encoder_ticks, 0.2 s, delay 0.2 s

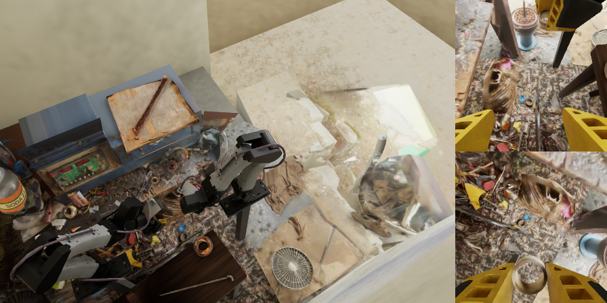R joints 84 72 21 -23 26 52, 92 -116 36, 46 20 -87, 46 -88 4, 27. L joints -64 72 17 10 11 15, 103 33 66, 14 -69 -71, -99 -14 -6, 63. Camera -398 6 1256, 44 -26 -86, -50 -86 0
3000,2871,2288,1786,2347,2639,27,1317,2871,2236,2160,2168,2222,63

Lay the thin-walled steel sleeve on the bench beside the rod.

3197,2970,2364,1724,2410,2902,0,1387,2994,2334,2193,2165,2238,63
